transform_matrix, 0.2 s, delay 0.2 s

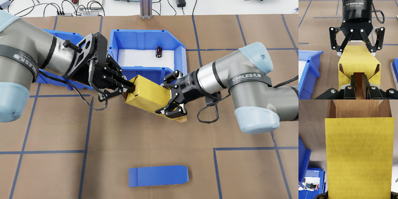R 427 -30 191, 0 70 -71, -100 0 0, 68. L 428 54 286, 1 -71 -70, -100 -1 0, 15. Camera 152 2 771, 44 -1 -90, -2 -100 0
right matrix: 0.001 -1.000 0.001 0.427 -0.712 0.001 0.703 -0.030 -0.703 -0.002 -0.712 0.191; gripper: 0.068
left matrix: 0.006 -1.000 0.010 0.428 -0.702 -0.012 -0.712 0.054 0.712 -0.003 -0.702 0.286; gripper: 0.015

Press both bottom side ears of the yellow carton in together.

right matrix: 0.001 -1.000 0.002 0.427 -0.712 0.000 0.702 -0.030 -0.702 -0.002 -0.712 0.191; gripper: 0.050
left matrix: 0.009 -1.000 0.008 0.427 -0.702 -0.012 -0.712 0.066 0.712 0.000 -0.702 0.298; gripper: 0.016
